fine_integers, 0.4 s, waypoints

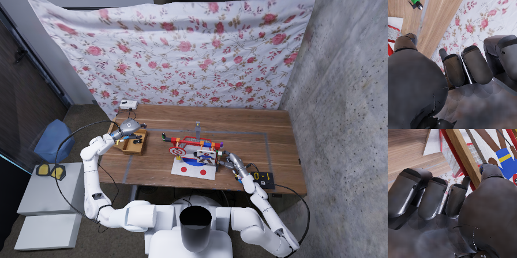R 460 -157 143, 28 82 -50, -95 29 -5, 25, tips -39 -143 235, -38 -176 234, -13 -139 139, 5 -144 129, 24 -149 124. L 545 345 320, 40 -16 -90, 84 -34 43, 47, tips -60 140 227, -60 196 227, -25 148 130, -6 152 122, 13 163 111. Camera -184 -19 1426, 56 3 -82, 3 -100 -1
46015,-15728,14318,-13148,17280,7058,2522,-3941,-14313,23504,-3835,-17648,23440,-1294,-13874,13944,494,-14360,12933,2401,-14866,12375,54497,34514,32018,22852,15407,3472,4653,-6022,13977,22667,-5955,19601,22674,-2485,14782,13015,-561,15183,12188,1261,16264,11096

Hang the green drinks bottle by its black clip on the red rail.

45091,-18258,16318,-13166,17254,7022,2794,-3941,-14313,23504,-3806,-17561,23408,-1295,-13875,13944,494,-14360,12933,2401,-14866,12375,56527,33575,30018,22678,16491,3150,4569,-6063,13909,22678,-5918,19514,22664,-2489,14788,13004,-561,15184,12188,1260,16264,11096
